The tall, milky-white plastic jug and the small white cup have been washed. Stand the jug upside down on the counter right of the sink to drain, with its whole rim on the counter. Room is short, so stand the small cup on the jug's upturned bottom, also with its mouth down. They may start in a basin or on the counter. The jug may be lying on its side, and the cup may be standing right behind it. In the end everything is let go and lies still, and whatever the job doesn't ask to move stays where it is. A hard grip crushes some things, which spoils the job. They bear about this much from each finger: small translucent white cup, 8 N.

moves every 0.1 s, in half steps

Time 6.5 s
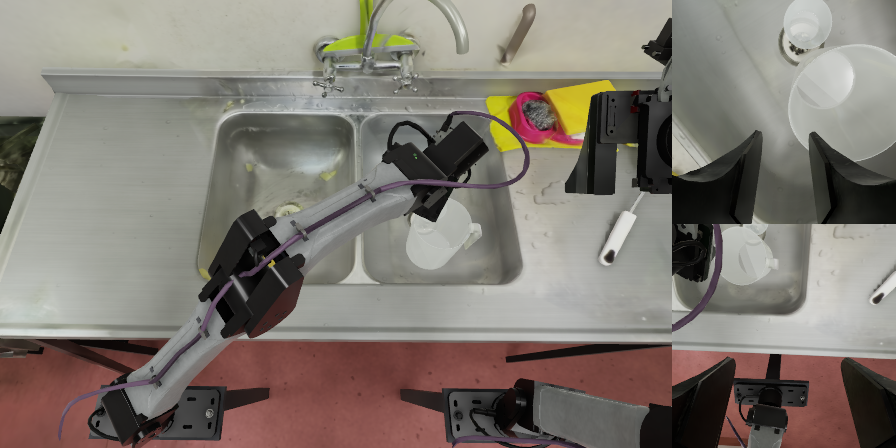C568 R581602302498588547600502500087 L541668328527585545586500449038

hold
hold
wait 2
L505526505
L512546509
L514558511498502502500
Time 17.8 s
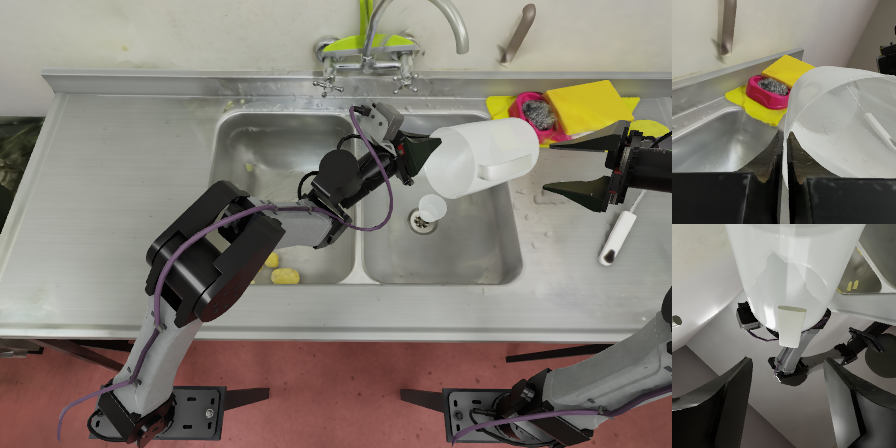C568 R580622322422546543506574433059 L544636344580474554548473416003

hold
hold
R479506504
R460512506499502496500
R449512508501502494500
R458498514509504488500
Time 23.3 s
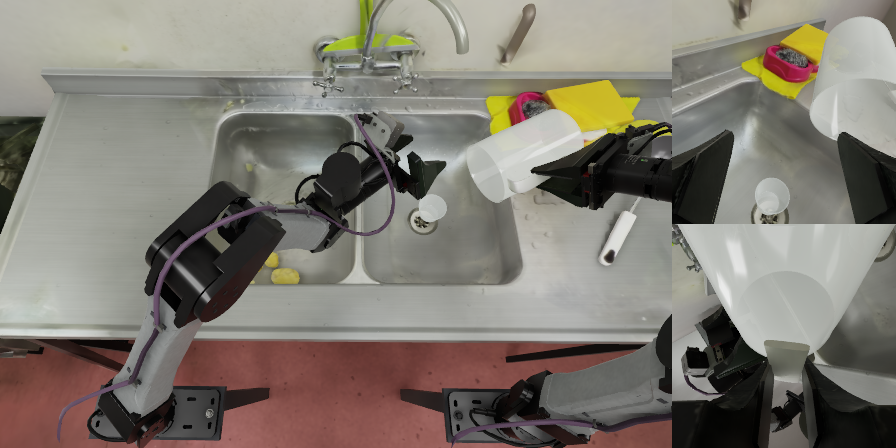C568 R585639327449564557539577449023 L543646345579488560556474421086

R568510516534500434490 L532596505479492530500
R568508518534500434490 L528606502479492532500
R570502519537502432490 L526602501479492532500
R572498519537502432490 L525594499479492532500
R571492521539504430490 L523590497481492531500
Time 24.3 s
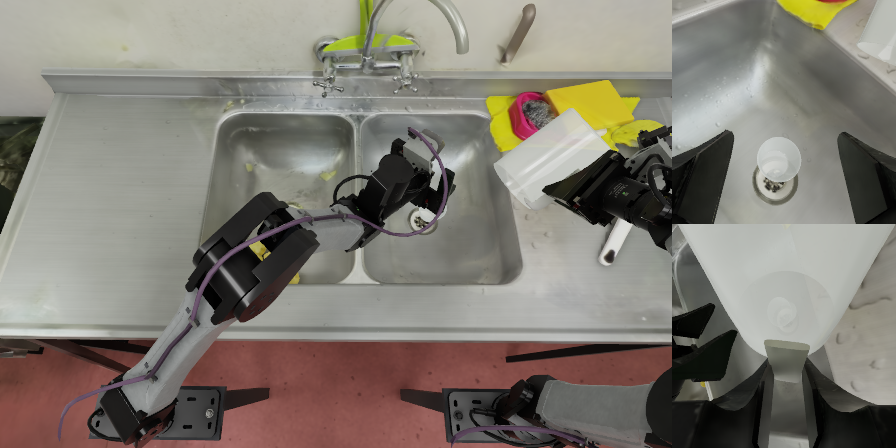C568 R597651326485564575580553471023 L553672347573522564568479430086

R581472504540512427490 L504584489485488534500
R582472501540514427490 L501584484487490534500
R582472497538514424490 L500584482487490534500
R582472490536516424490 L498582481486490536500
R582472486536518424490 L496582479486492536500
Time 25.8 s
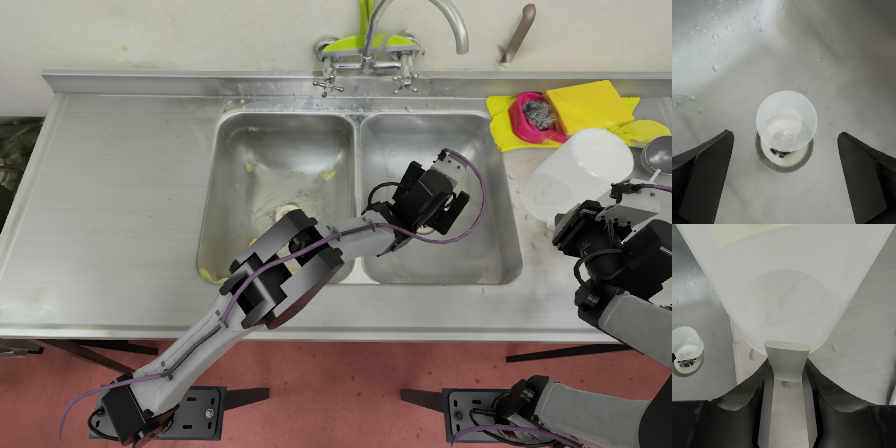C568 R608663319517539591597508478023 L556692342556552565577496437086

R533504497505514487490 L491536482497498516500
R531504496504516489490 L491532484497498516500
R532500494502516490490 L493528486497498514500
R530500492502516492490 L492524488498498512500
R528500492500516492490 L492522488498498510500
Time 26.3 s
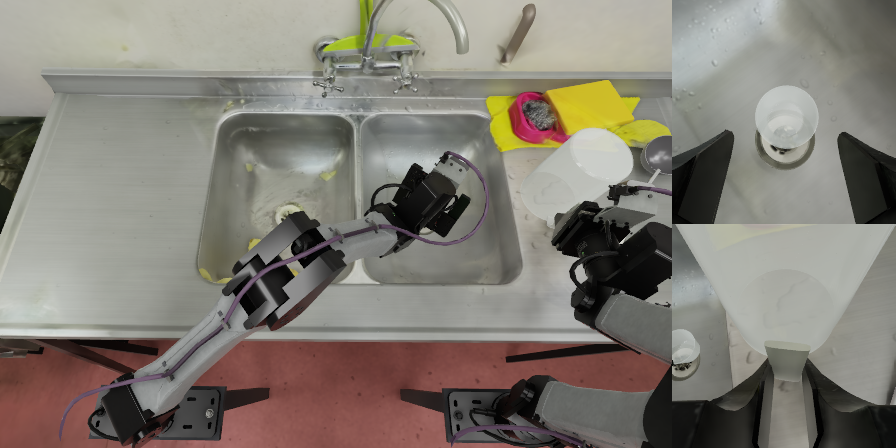C568 R609663320518537591598506479023 L556694342554554565578498437086

R528500492500516492490 L492522488496498509500
R528498492500516492490 L492522488496500507500
R526498493499514494490 L494520489496500507500
R522498494501510494490 L496514491
R517498495501508496490 L497508495
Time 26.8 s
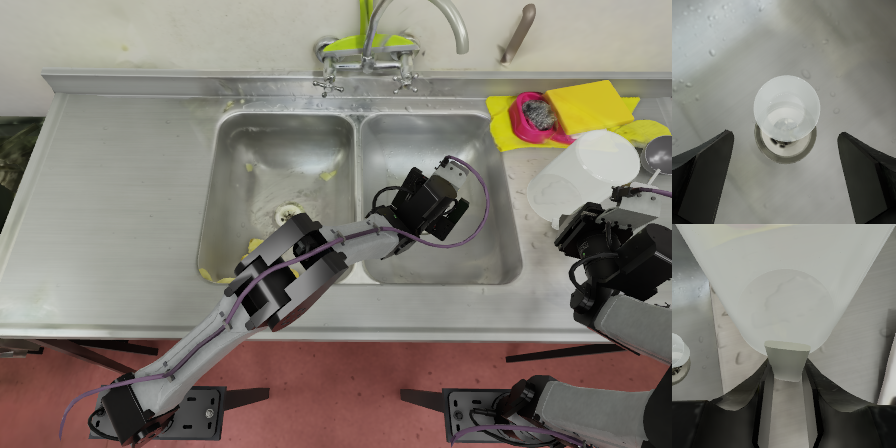C568 R612664319523537590596504473023 L555696340552557564578500437086

R511496498
R504496501
hold
R498496502 L502496502
R497496504
R497498504
R497498504
R497496504
R497496504
R498498502
R498498502
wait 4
R500500502
R500502502
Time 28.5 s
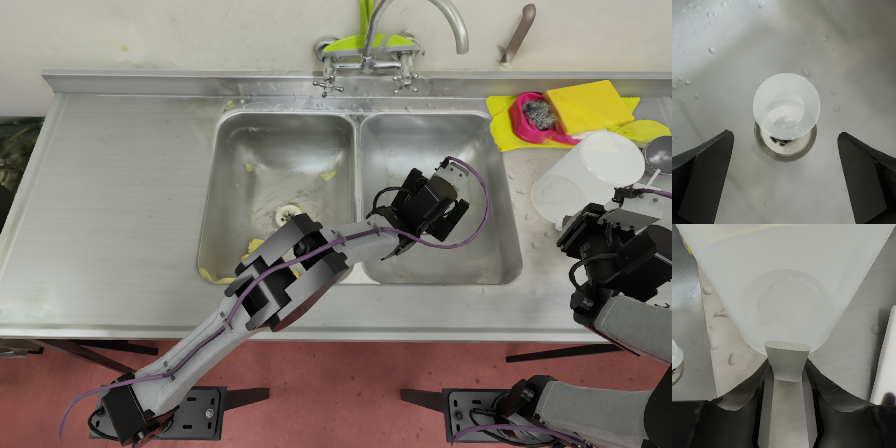C568 R613664318526537589596503471023 L555697340552557564578500437086

R500502502500500500537
R500502502500500500537
R500502502500498500530
hold
hold
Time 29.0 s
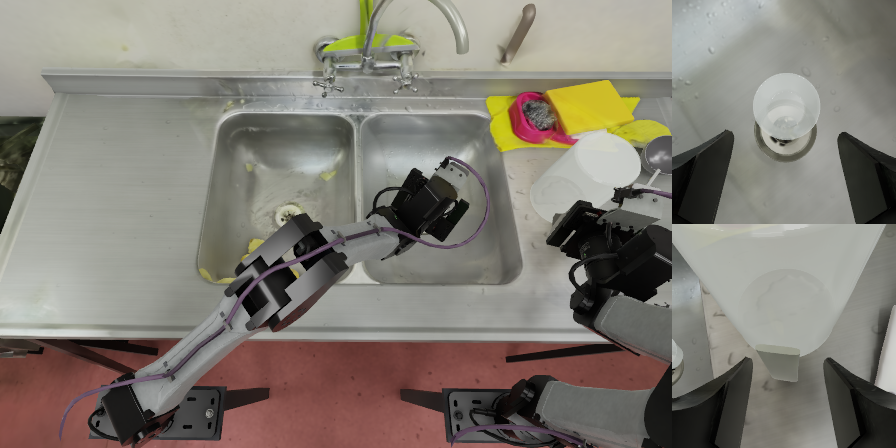C568 R613664318526537589596503471059 L555697340552557564578500437086

hold
hold
R497484487
R492472470
R481464445498500502500
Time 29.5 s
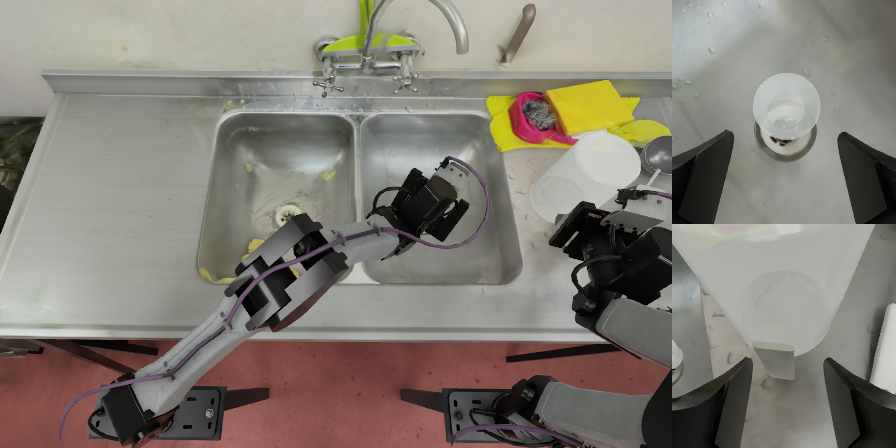C568 R613661316527535590596502471059 L555697340552557564578500437086

R469466430493498505500
R464486429488496510500
R469476441488496510500
R476460450488496508500
R479470465491496506500
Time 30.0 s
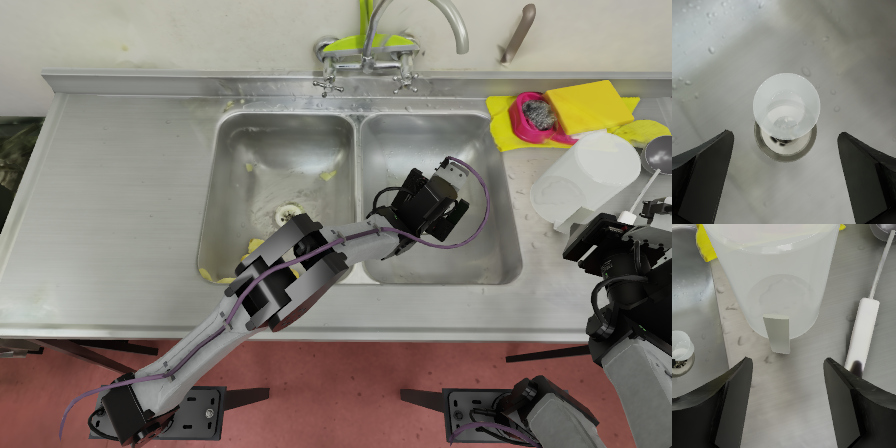C568 R611649307528532590595501470059 L555697340552557564578500437086

R486482481493496505500
R488506489491496506500
R489510492491498506500
R493502494495498503500
R496496497
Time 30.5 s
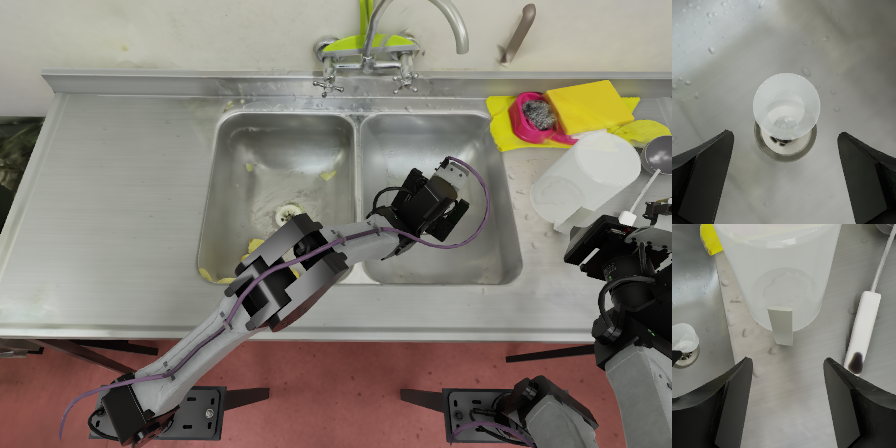C568 R609650305526536590596503471059 L555697340552557564578500437086

R498492500
R500490500
R500490500
R500494500
hold
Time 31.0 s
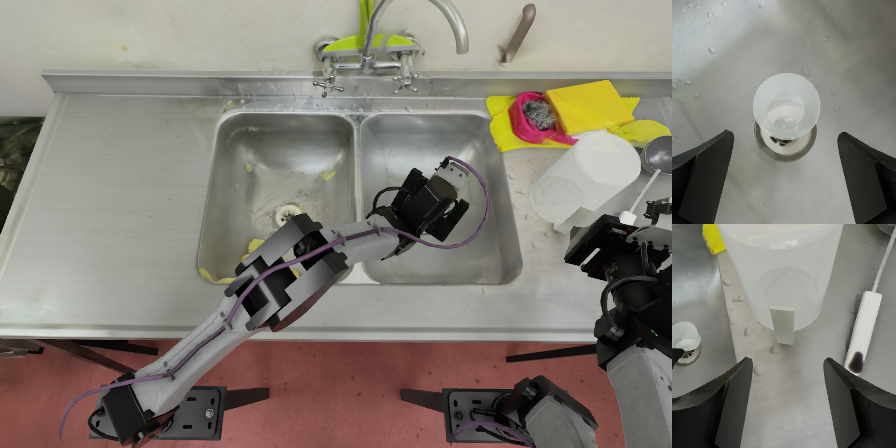C568 R609649305525536590596503472059 L555697340552557564578500437086

hold
hold
L505520507
L511538515
L510540512
L504552509
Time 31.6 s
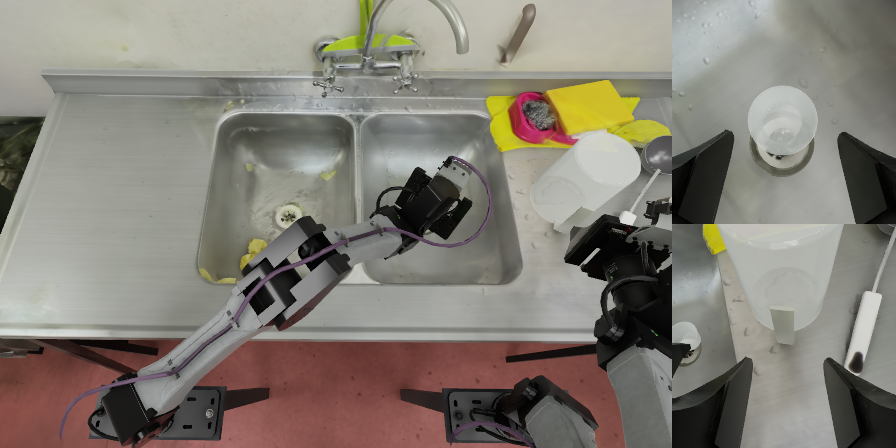C568 R609649305525536590596503472059 L558699342553555565578500437086

L504550509
L508540512
L502542509497500505500
L495544505494500507500
L491546504494500509500
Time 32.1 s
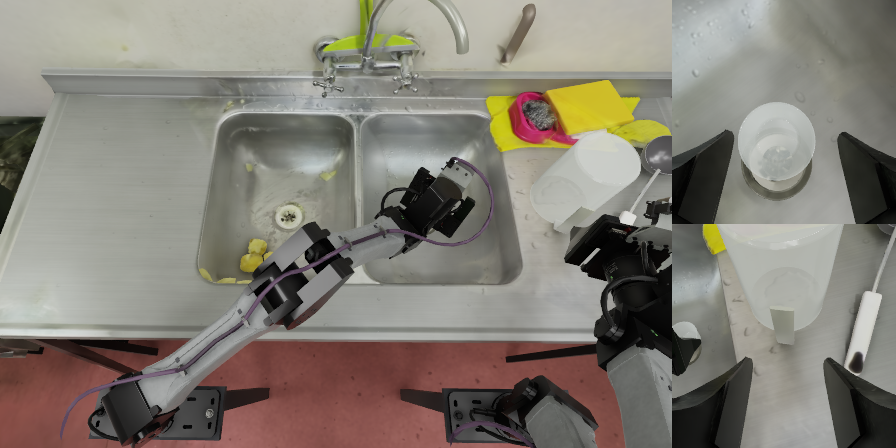C568 R609649305525536590596503472059 L562702345554552566578499437086

L487544501494500509500
L487540501494500509500
L489538504494500509500
L491538506494500509500
L489538504494500509500
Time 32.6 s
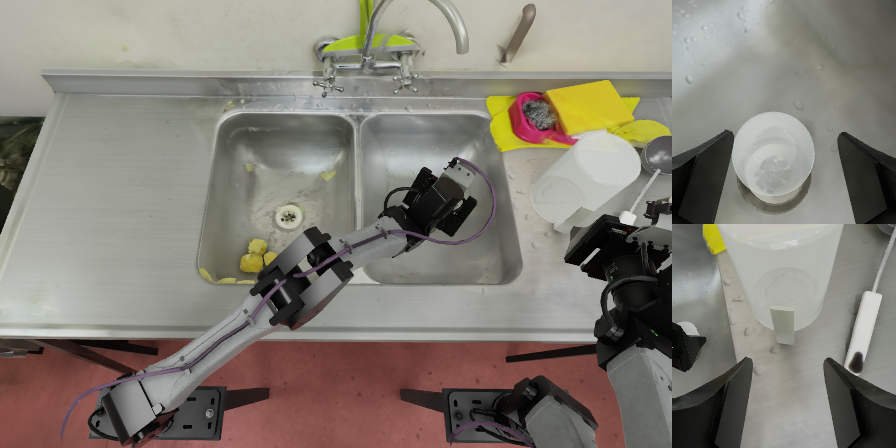C568 R609649305525536590596503472059 L564704347554552566578499437086

L482538500492500511500
L478536497492500511500
L478532497492500509500
L480530498494500507500
L480530498494500507500
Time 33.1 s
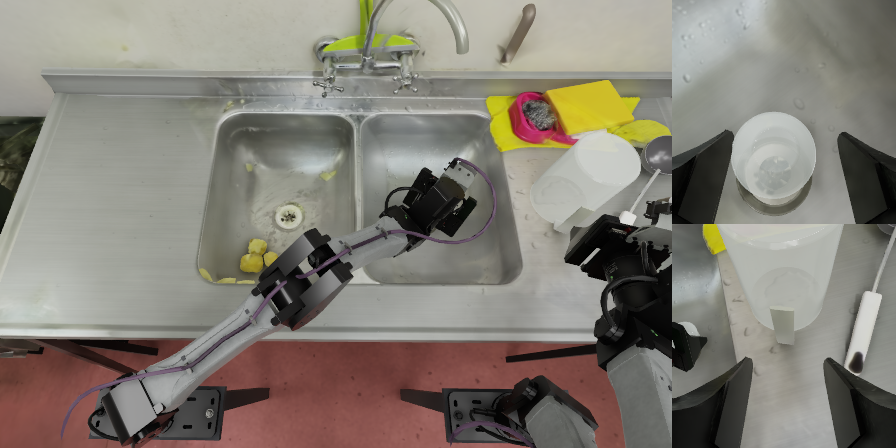C568 R609649305525536590596503472059 L564705347554553566578499437086

L480528500494500507500
L482528498494500507500
L486522497495500505500
L495514495
L501504494
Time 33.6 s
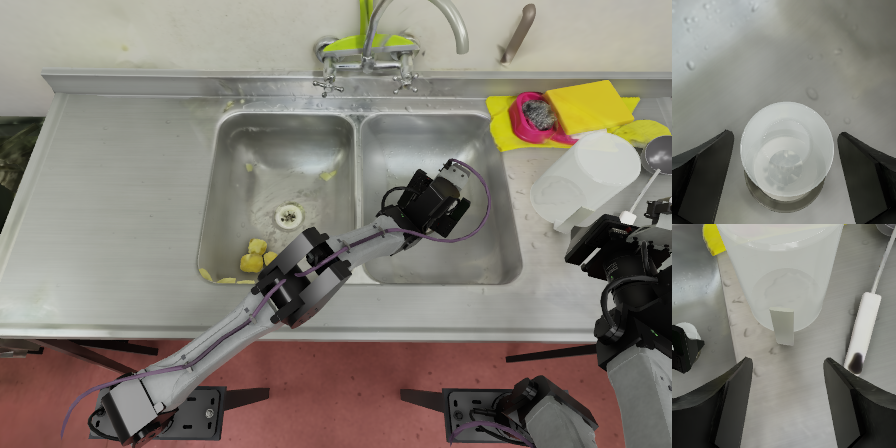C568 R609648305526536590596503472059 L561709347551557565578501438086

L505498497
L503498496
L503498496
L502498498
L504496499
L504496499
L504496499
L504496499
L502496498
L502496498
L502496498
L504496501
L504494501
L502494500
L502494502
L502494502502500498495
L504494503502500498495
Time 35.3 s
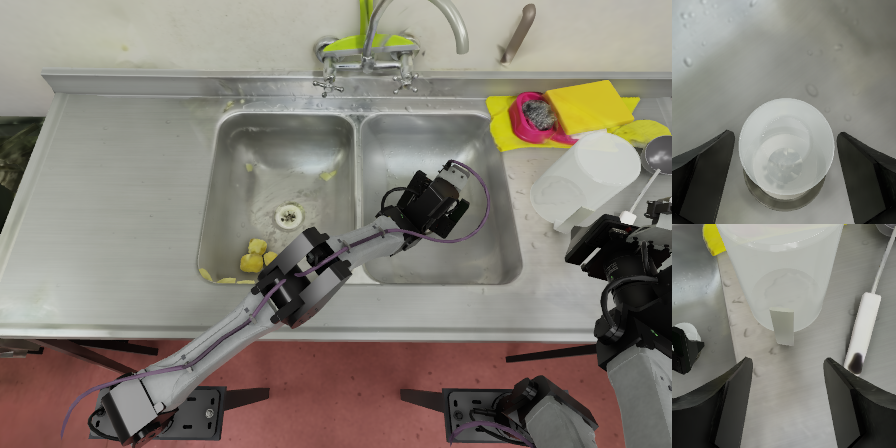C568 R609648305526536590596503472059 L561710347551557564578500437083

L504494503502500498495
L504492503502500498495
L503492505502500498495
L504492503502500498495
L504492503502500498495
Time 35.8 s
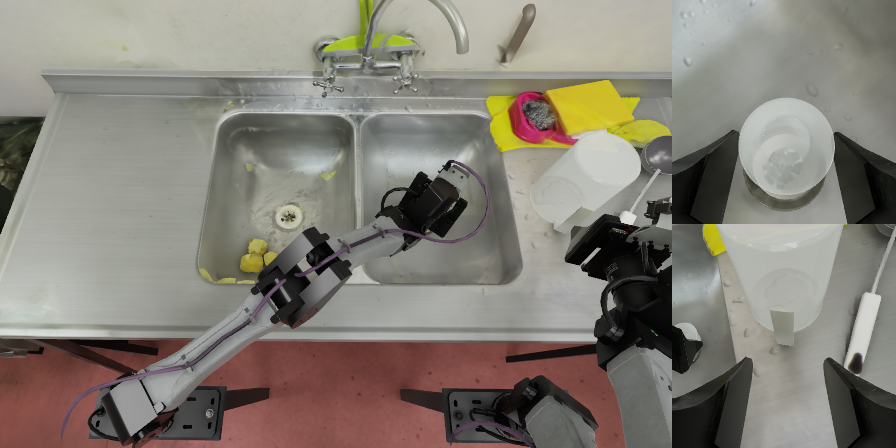C568 R609648305526536590596503472059 L561710347551557564578500437075

L504492503502500498495
L502494502500500498495
L502496502500500500495
L500496500500500500495
L502496500500500500495
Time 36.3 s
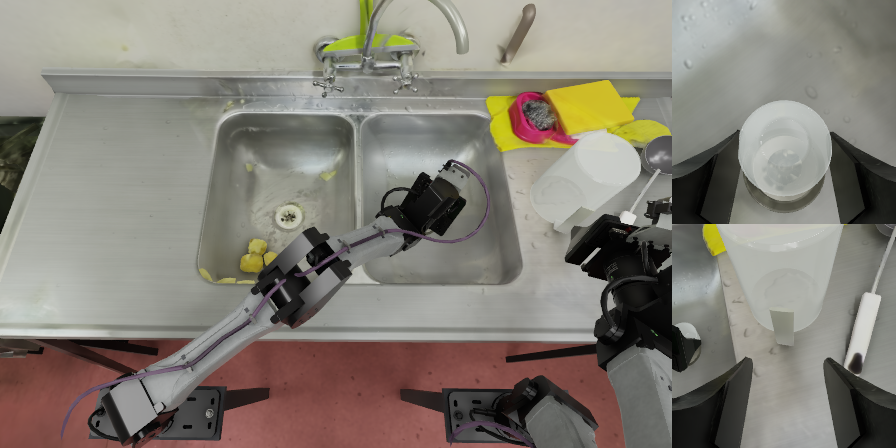C568 R609648305526536590596503472059 L561710347552557564578500437066

hold
hold
hold
hold
hold
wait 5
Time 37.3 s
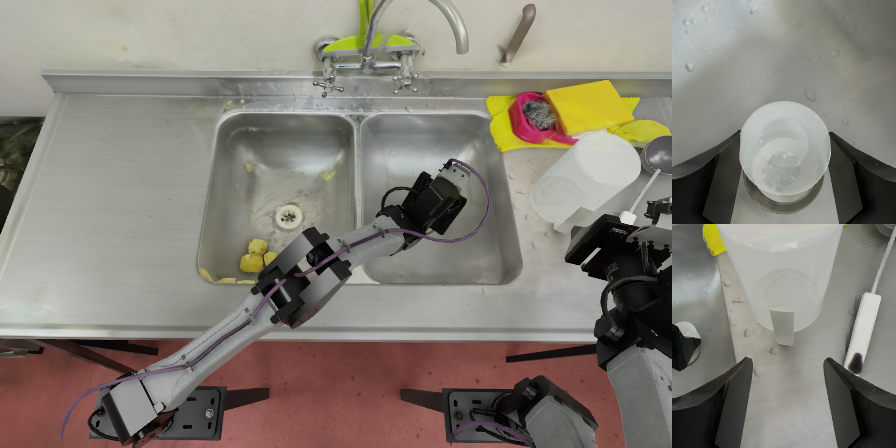C568 R609648305526536590596503472059 L562709347552556565578500437065

hold
L496504497
L498502500
L498502500
R491500502499498504529 L498488500
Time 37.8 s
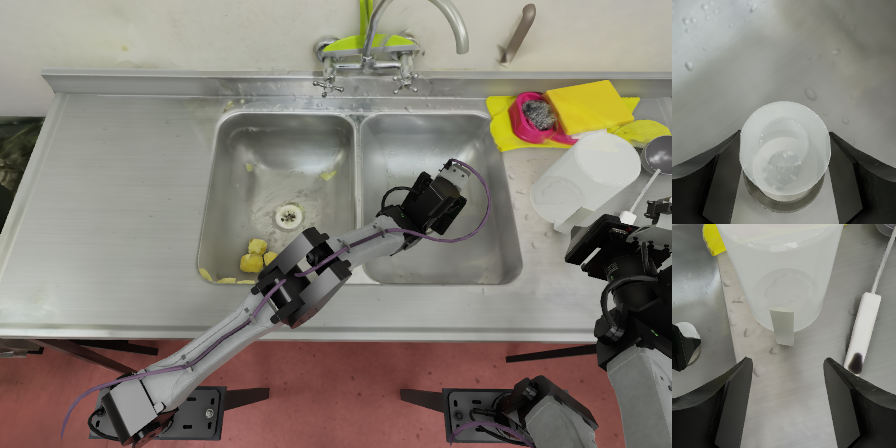C568 R609648305526536590596503472064 L561709347552556564578500437065

R482500507501498506529 L500472498
R474500507502496509518 L500442498498500500500
R470502508502498511500 L500412498495500497500
R474502507502498511500 L504396501495500493500
R473502505501498513500 L511404498485498483500
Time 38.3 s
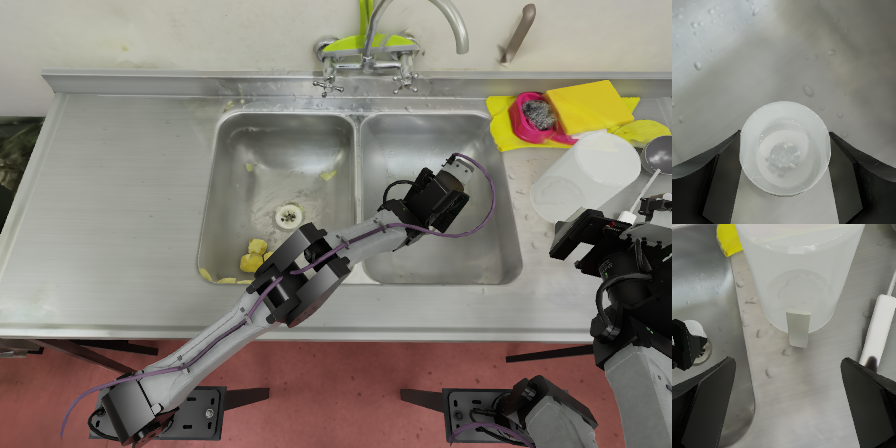C568 R606648307522536591596506474087 L561702346552558563577500437065

R471502504501500513500 L507434493471498474500
R460502506503498515500 L497472485457496473500
R452504506503498517500 L487492485449494471500
R450506504502498521500 L485490483447492471500
R449512500499500522500 L492478480445492468500
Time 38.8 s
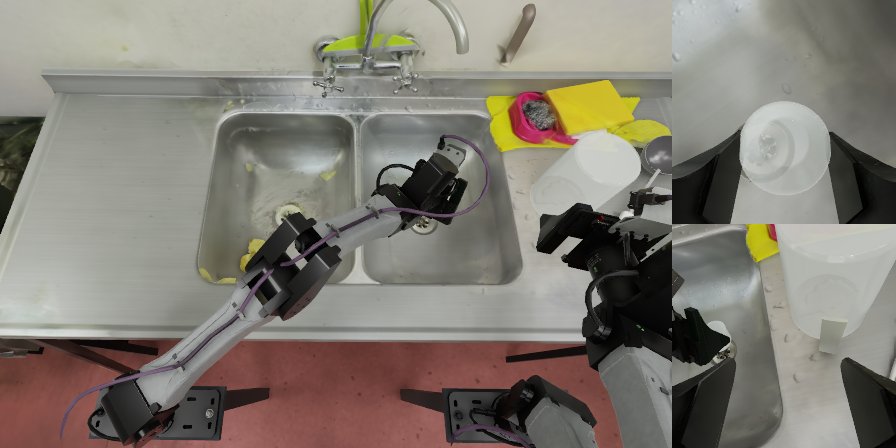C568 R598647310514534593597514480087 L561699344559563550577474442065

R451516498499500522500 L497468473445494468500
R450518496497500522500 L502458472445494468500
R452516494497502524500 L504448472445492468500
R452512494497502522500 L503440474445492468500
R454512495497502524500 L505430475445492468500
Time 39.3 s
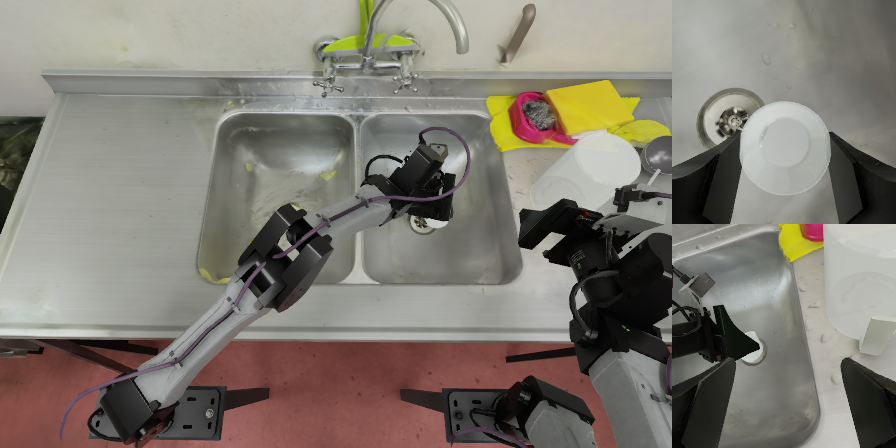C568 R588646312507533594596525485087 L560699339567567532574447458065

R455516493495502524500 L505422476445492468500
R455516493495502524500 L507414477445490468500
R455512493495502524500 L509408477445490468500
R457506493497502524500 L509402477445492468500
R460504494495502524500 L507402477445492468500
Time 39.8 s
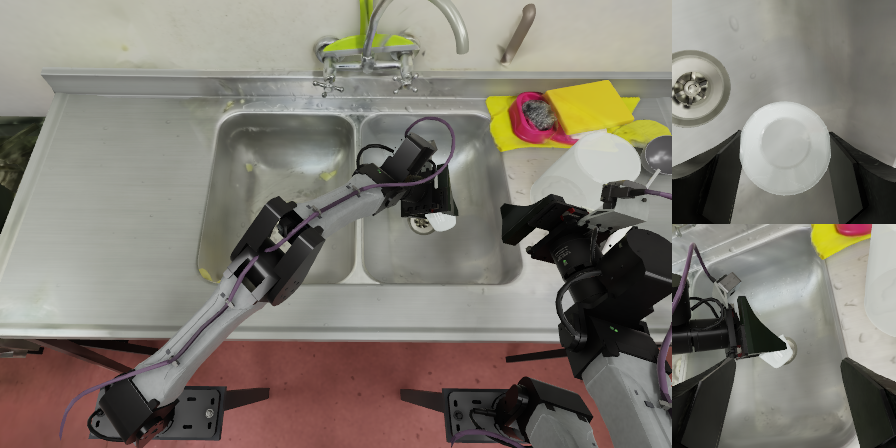C568 R579644313499531595593536489087 L561692335575564516566427482065

R462502494497502524500 L504398478445492470500
R462498494497502524500 L501398478444494472500
R464490497497502522500 L497398477442494474500
R466486497499504522500 L495398476440496473500
R467482499499504522500 L490396478440496475500
